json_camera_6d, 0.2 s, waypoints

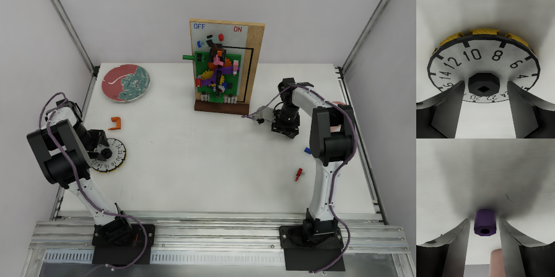R 328 -28 1098, 2 50 86, 14 -86 50, 42. L -396 53 1046, 1 49 87, 7 -87 49, 59. Camera 962, -1 -50 -87
{"right": {"position": [0.328, -0.028, 1.098], "rotation": [-0.991, -0.109, 0.082, 0.136, -0.857, 0.496], "gripper": 0.042}, "left": {"position": [-0.396, 0.053, 1.046], "rotation": [-0.997, -0.059, 0.043, 0.072, -0.871, 0.486], "gripper": 0.059}}

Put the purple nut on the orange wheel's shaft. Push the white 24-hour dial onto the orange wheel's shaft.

{"right": {"position": [0.328, -0.028, 1.098], "rotation": [-0.990, -0.110, 0.084, 0.137, -0.858, 0.494], "gripper": 0.042}, "left": {"position": [-0.397, 0.052, 1.046], "rotation": [-0.997, -0.059, 0.045, 0.074, -0.873, 0.483], "gripper": 0.059}}
